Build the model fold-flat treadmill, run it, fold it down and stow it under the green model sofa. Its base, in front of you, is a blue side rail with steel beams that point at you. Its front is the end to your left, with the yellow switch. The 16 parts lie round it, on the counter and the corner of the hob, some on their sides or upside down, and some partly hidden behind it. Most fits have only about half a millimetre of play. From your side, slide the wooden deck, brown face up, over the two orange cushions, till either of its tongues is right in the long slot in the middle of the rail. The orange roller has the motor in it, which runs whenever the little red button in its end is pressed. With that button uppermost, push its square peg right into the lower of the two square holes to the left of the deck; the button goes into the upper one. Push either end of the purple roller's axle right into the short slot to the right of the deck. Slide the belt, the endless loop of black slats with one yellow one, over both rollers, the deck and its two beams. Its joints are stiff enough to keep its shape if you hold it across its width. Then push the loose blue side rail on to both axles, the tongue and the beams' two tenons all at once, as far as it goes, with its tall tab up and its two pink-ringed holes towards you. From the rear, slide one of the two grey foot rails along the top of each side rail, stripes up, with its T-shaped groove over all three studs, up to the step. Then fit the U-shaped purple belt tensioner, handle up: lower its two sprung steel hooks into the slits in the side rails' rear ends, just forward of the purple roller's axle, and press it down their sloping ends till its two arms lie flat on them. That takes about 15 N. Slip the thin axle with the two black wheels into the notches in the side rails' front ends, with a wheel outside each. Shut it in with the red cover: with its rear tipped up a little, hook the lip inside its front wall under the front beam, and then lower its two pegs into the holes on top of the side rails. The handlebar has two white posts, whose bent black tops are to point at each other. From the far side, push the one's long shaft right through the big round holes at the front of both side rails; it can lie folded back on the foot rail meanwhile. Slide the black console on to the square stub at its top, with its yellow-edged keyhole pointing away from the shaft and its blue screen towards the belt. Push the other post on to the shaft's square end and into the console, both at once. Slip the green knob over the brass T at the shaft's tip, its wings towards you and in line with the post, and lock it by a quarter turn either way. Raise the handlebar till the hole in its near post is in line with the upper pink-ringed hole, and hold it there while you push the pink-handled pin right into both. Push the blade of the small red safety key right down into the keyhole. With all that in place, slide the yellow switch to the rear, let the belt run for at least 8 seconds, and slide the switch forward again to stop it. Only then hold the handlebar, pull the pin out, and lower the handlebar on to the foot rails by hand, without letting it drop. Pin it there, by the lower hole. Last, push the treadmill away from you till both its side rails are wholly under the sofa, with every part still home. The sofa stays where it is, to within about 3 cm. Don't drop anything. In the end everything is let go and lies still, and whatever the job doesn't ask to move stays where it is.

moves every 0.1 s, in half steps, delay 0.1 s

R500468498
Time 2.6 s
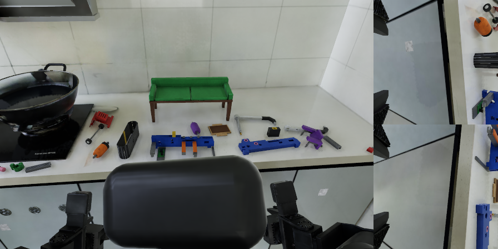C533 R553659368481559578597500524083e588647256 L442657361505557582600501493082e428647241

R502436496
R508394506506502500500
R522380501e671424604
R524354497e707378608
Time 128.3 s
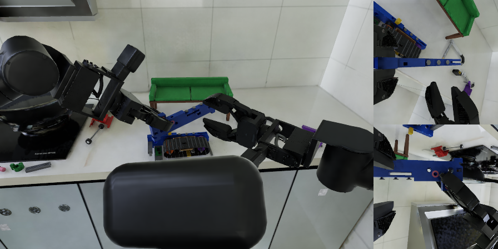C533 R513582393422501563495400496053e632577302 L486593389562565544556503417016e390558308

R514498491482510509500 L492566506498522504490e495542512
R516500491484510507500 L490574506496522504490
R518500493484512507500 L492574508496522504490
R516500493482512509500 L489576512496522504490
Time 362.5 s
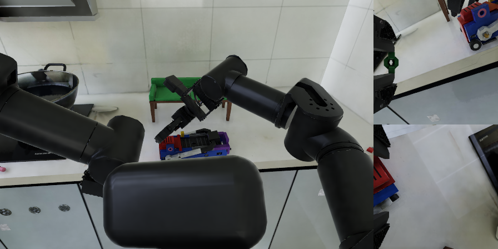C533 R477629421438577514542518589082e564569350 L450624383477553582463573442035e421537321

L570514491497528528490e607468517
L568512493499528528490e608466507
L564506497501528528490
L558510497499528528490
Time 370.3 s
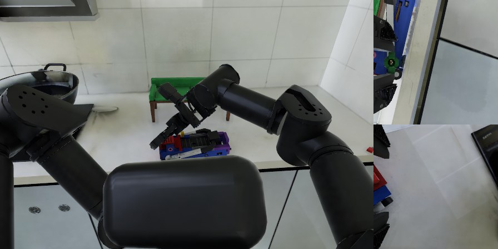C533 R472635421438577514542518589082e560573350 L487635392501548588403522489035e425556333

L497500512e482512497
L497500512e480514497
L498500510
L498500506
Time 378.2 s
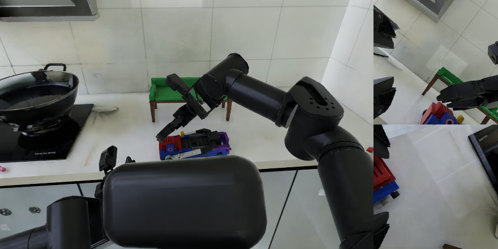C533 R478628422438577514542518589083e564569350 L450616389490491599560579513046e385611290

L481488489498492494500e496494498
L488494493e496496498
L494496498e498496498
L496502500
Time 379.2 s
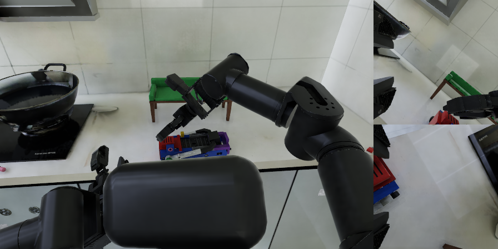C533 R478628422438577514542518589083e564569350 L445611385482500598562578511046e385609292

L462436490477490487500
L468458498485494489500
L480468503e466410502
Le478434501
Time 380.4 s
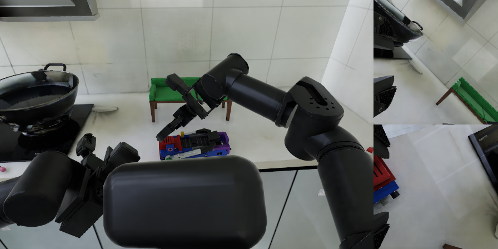C533 R478628422438577514542518589083e564569350 L439602383478511597569572507032e381594295

L502498500500500500493e492452502
L498494500
hold
hold
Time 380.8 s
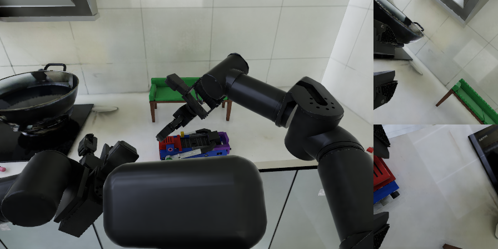C533 R478628422438577514542518589083e564569350 L440602383478512597569572507026e380589295

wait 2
L496504504498498498500e500500502
L485514511494494496500e502496504
L469528523486488491500e502494506
L454542532481482487500e502490508
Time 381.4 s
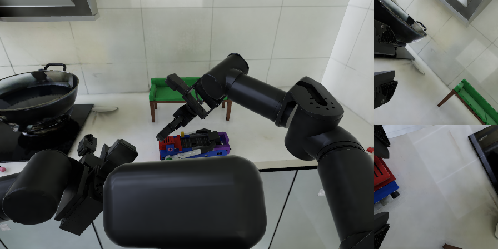C533 R478628422438577514542518589083e564569350 L437605385474517595571570507026e380588295

L440550539477474481500e504486510
L426558540475468477500e503484512
L412560540475464475500e504480510
L400560537473458471500e504478510
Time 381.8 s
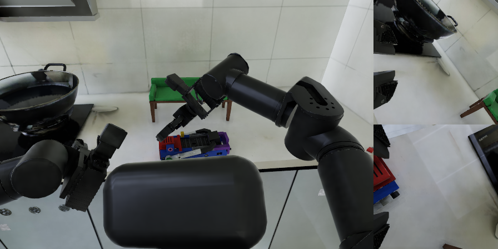C533 R478628422438577514542518589083e564569350 L423616393460538583580560511026e381585297

L388556533476450467500e503476512
L382548528480446465500e503474512
L377540520484442465500e504472510
L371528512488438463500e504470508
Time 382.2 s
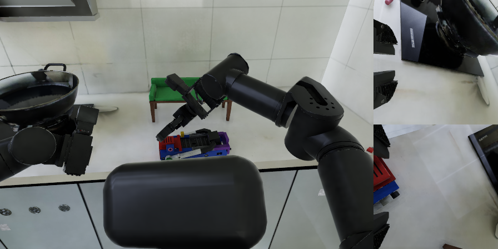C533 R478628422438577514542518589083e564569350 L399627398446562557584542534026e381580298

L370518506494436464500e504470506
L368506500500434466500e502470504
L374496494504436468500e502472502
L380488490507438470500e502474502
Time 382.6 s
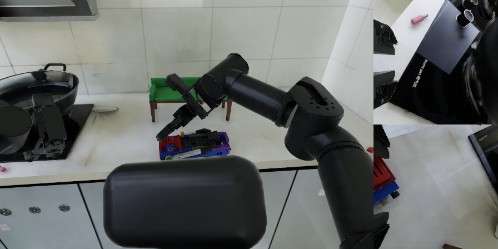C533 R478628422438577514542518589083e564569350 L374630397444577530568522570026e381574299

L387482486511442473500e502474500
L399478485511448477500e502476498
L411476484511454481500e502480500
L429478487511464485500e502484498
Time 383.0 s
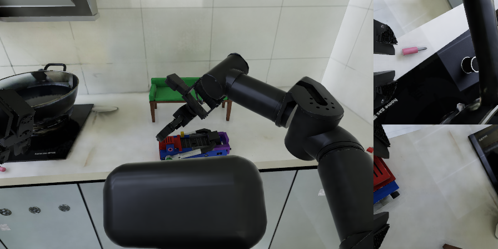C533 R478628422438577514542518589083e564569350 L353626394450585516540506592026e382570299

L449482487509474488500e500488498
L470488493506484494500e500494498
L488496499502494498500e500498500
hold
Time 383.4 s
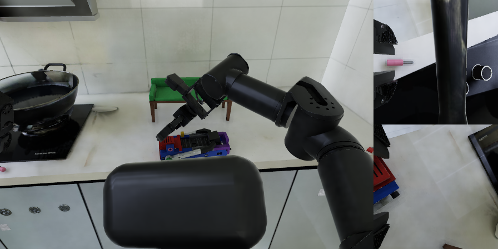C533 R478628422438577514542518589083e564569350 L345624393452587513528501596026e382568299

hold
hold
hold
hold
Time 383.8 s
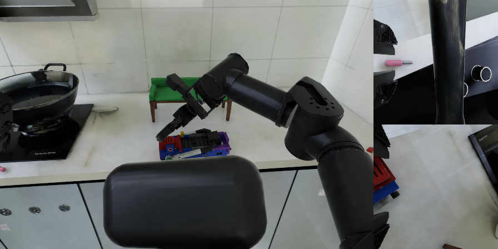C533 R478628422438577514542518589083e564569350 L345624393452587513528501596026e382568299

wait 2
L492518504
L482538507
L474550505500498500500
L476544503
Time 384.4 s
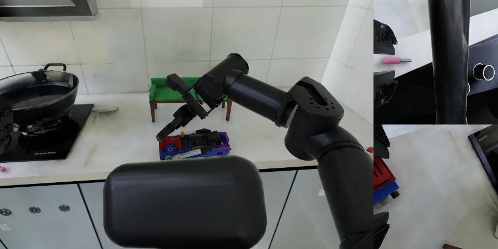C533 R478628422438577514542518589083e564569350 L343629394453587514528499596026e383570301

L482532501
L484524501
L486522501
L488520499
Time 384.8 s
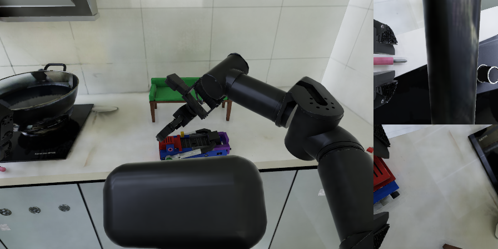C533 R478628422438577514542518589083e564569350 L340635395453587514527499596026e383571302

L490516500
L490512500
L492512500
L492512500
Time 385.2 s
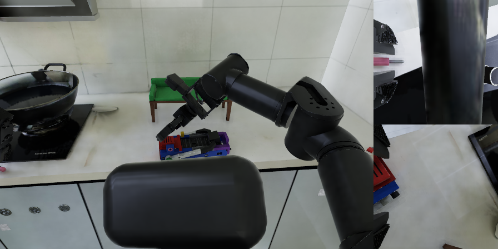C533 R478628422438577514542518589083e564569350 L339638395453587514527499596026e384572303

L490514502
L492508500
L496504498500500502474
L498504496498500502474
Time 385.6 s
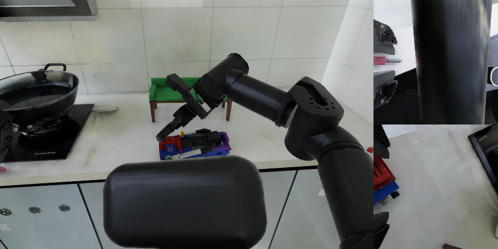C533 R478628422438577514542518589083e564569350 L338638396453587515527499596022e384572304

L496506494498500502482e502492502
L496504496498500500494
L496504494498500500495
L498504494498500500495
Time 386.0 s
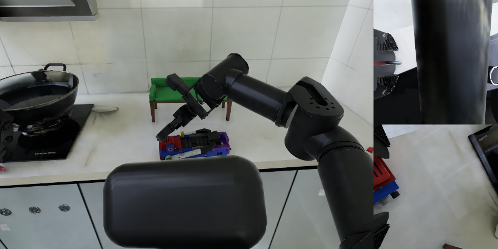C533 R478628422438577514542518589083e564569350 L338639396452587514528499596006e385571304

L498504496
L498504496
L498504496
L498504496
L498504496
L498504496
L498504496
L498504496
R506464492500504504460 L514480491
R513428485498508508460 L531456485
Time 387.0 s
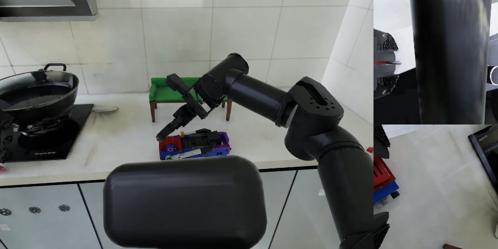C533 R479626421437577514543519588079e566568349 L338638395452587513528501596006e384571303

R519400475493514516460 L561438487506502498495
R522398463489520523464 L581432488510504494495
R526414461491518522481 L573450489515510489495
R524432461491514518490 L558466495519514485495
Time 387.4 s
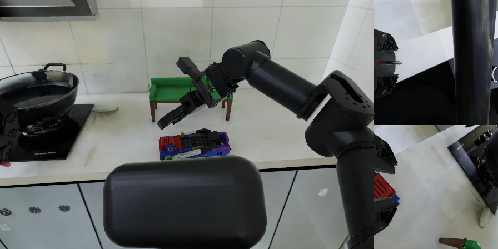C533 R484606416430569519551530580032e578566347 L352628392456588519531495595006e380570294

R518444459491512518500 L549478490519512485495
R522448459493514518500e559532485 L559476491517512485495
R526450457493516518500e563536481 L569472491519512483495
R522452453491514518500 L568472493519512485495
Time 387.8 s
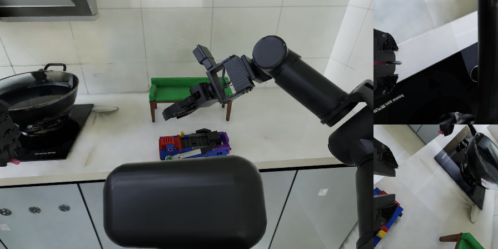C533 R488595407424561523555542572030e591570344 L364624390469589533537480591006e376572284

R524458457493514516500 L567474491517512487495
R524464455493512516500 L570476491517512487495
R524464453493512516500 L573474489517510485495
R516478469496508508500 L544482492510506490495
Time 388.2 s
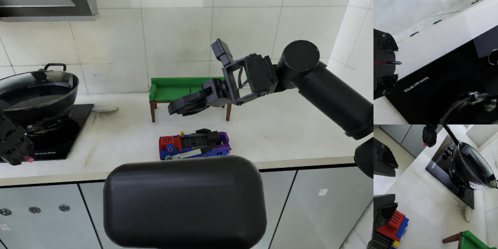C533 R493586399420553528557553563030e603574338 L378620388481588544542466584006e374574276

R516482467496508508500 L544482494510506492495
R520478457493512514500 L560480493512508491495
R526474453493514516500 L574476492515512489495
R514486465496508510500 L546482494510506492495
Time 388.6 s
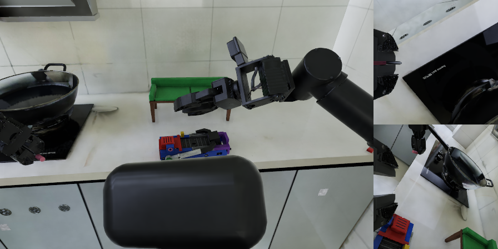C533 R497581392418547533557561556030e612577331 L389617386490585552544457579006e373576271

R514488467496508510500e529520471 L544484494508506492495
R518484459491512514500e540522458 L560482493510508490495
R522482453491514516500 L573478489515510489495
R514492467496508508500 L546484492510506492495
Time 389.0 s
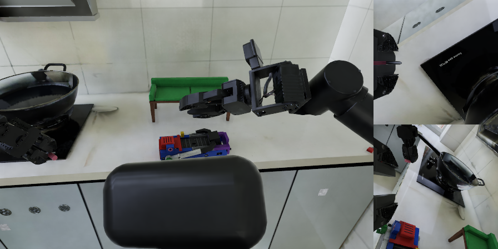C533 R501577385417541537555569548030e619579323 L400614385498581558545449573006e373578268

R512496467496508508500 L544486494508504492495
R516492463493512514500 L560480495510506490495
R520494455493514516500 L575478490513510489495
R510500466496508510500 L546484494510506494495
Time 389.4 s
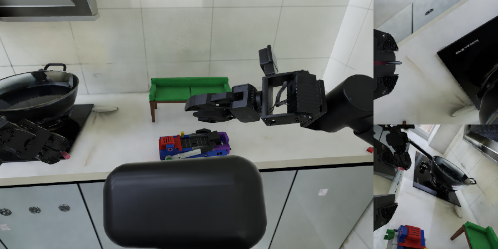C533 R505575379417535543552575540029e626579313 L412612384507577563544441568006e373579266

R508504468496508510500 L544486494508506494495
R512502469491512514500 L560482495510508490495
R516504463491514514500 L574482492513508489495
R507504472496508508500 L546488492508504494495
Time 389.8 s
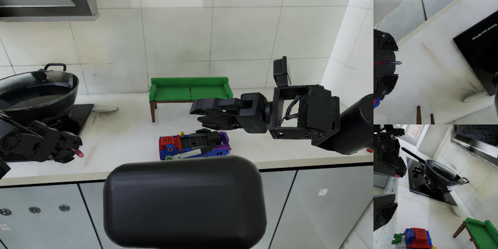C533 R507575374418529549548582532029e632578303 L423609383514572568544434561006e373579265

R503510474496508510500 L546490492508506494495
R505512476493512514500 L560484495510508490495
R507520470489514513500 L575484490513510489495
R503516478494508510500 L548490492508506492495
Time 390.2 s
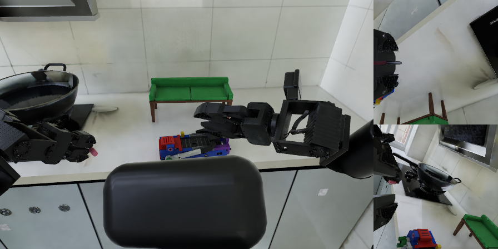C533 R509576370420524555543587525029e634576294 L435606382522566572542427554006e373579265

R499522482494506510500 L548492492506506492495
R501526486491512514500 L560486495510508490495
R501532482489514513500 L576486492512512491495
R497524484494508508500 L548494494506506494495
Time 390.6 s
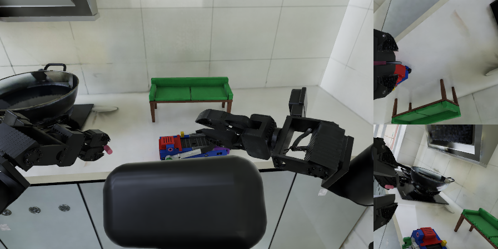C533 R510579367423519560536591518029e635575290 L446603381530559575540421546006e373579267

R492530494494506508500 L548494494506506492495
R490538502494508510500 L562488495513508489495
R488552497491508512500 L576488492513512489495
R490536494494504508500 L548496492506508494495
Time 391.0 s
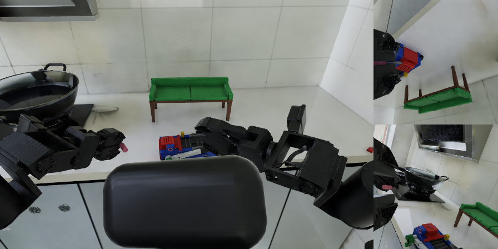C533 R509584368425516564532594514029e635577292 L456601381537552577537416539006e373577269

R490532498494500502500 L548494496508506492495
R490528506 L562488499513508489495
R492534510 L578490492513514487495
R496526508 L548494494508508492495
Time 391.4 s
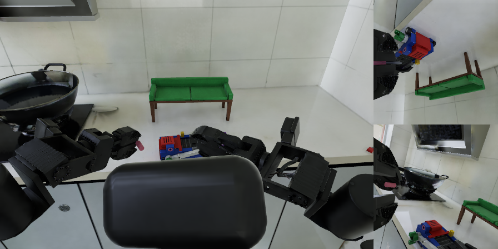C533 R506590368425515564530594513029e634581296 L470598380546541579532409528006e374575276

R500514504 L546496498508508492495
R500506500 L562488503515512487495
L568492499515512487495
L558494503515512487495
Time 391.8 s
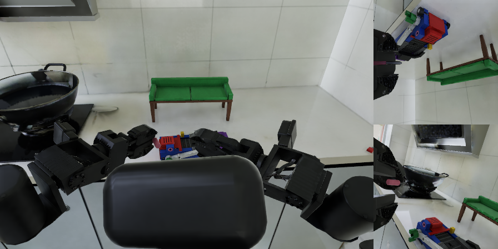C533 R506591369425516565530595512029e634582297 L480596381554530579525405518005e375574283

L550494502513512489495
L538498506510508490495
L532496506508506492495e507520526
L518500505504504496495e503524514
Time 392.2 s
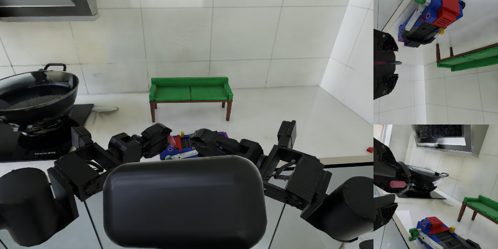C533 R506592369425516564530595511029e634582297 L489595381562519576519402509005e377574289

L512498507
L512494509
L514492509
L512494509
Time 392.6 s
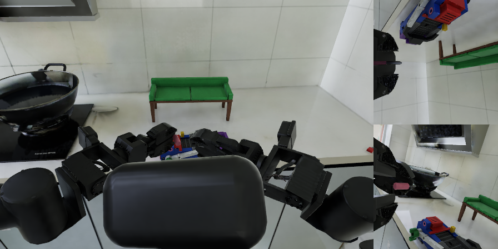C533 R506592369425516564530595511029e634583297 L492595383562518576519402508005e378577293

L510496506e505520514
L510496506e505526512
L510496508502500498495
L508494506
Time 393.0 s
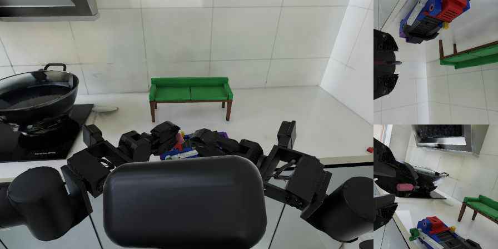C533 R506592369425516564530595511029e634583297 L494595384563518576518402508005e380579295

L502496504
L498496502
L498496502
L498496502
L498496502
L498496500
L498496500
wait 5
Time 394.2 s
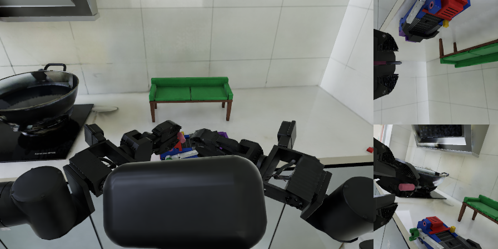C533 R506592369425516564530595511029e633584298 L495594384563517576518402507005e380579296

R487504513
R477508525
R479510527
R485508523
R485506519
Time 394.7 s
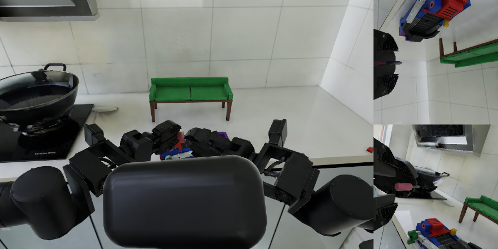C533 R502593373425516564530595512029e630588304 L495594384563517576518402507005e380579296

R487504517
R489504515
R493502514
R493502512
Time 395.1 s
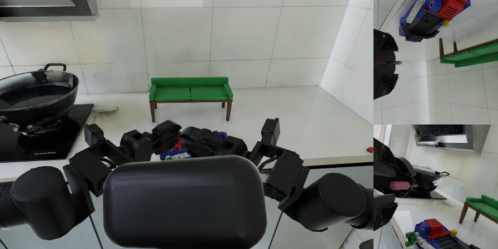C533 R499594375425516564530595511029e628591309 L495594384563517576518402507005e380579296

R493500512
R493500512
R495500512
R498500508
